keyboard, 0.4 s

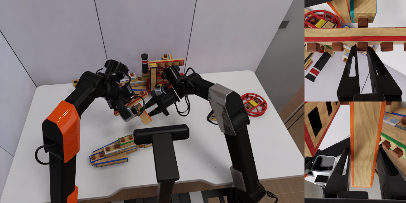R -31 676 479, -84 40 -36, 51 81 -29, 31. L -99 659 531, 27 85 45, -84 44 -32, 13. Camera 830, 0 78 62, 100 0 0

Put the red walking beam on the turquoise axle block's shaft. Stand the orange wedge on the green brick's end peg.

R> f2 x31 L> d3 f5 s1 x13
